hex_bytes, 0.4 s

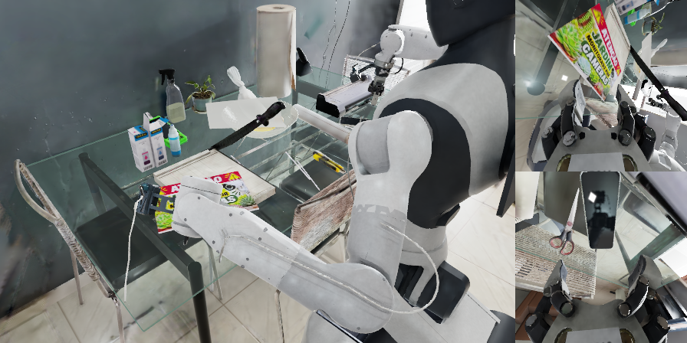R 483 607 1387, -9 100 3, 26 -1 96, 112. L -162 566 684, -22 58 78, 20 -76 62, 57. Camera 727, 0 57 82, 100 0 0

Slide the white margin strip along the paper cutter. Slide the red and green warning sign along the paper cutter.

8427FBA5A8267257E91E07DB7238908387806459DE
